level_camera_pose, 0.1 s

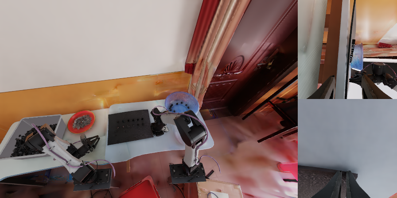R 40 874 345, -28 95 -12, 34 -2 -94, 5. L -381 873 315, 64 7 76, 4 -100 6, 31. Camera 944, 0 79 62, 100 0 0
R510718336472595488534498406005 L405718329564507576504400506031

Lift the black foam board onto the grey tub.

R509718336472595488534499406005 L406718329566507575504400506032
